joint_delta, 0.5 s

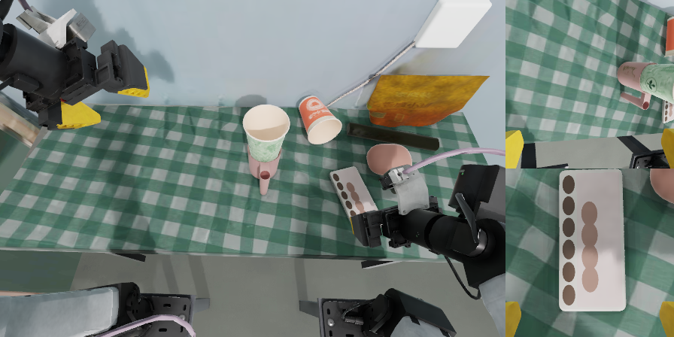R joints -21 47 29 -48 -17 -33, 193 -249 77, 47 14 -87, 27 -96 -1, 94. L joints 11 87 101 -89 23 -6, 294 219 276, 31 -33 -89, 18 -90 39, 94. Camera 46 5 549, 46 2 -89, 3 -100 0

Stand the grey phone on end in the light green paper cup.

L514437474545391618501
